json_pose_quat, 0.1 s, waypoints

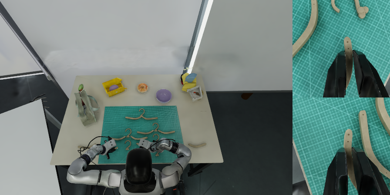R 210 -14 54, 17 51 -84, 94 -33 -1, 9. L 211 193 51, 26 -51 -82, -89 -45 0, 10. Camera -107 -23 1179, 55 -1 -84, -1 -100 0
{"right": {"position": [0.210, -0.014, 0.054], "rotation": [0.166, -0.783, -0.554, -0.227], "gripper": 0.009}, "left": {"position": [0.211, 0.193, 0.051], "rotation": [0.157, 0.811, -0.501, 0.258], "gripper": 0.010}}

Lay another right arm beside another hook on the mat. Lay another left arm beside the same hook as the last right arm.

{"right": {"position": [0.202, 0.040, 0.052], "rotation": [0.151, -0.805, -0.528, -0.223], "gripper": 0.000}, "left": {"position": [0.206, 0.162, 0.047], "rotation": [0.166, 0.808, -0.503, 0.260], "gripper": 0.000}}
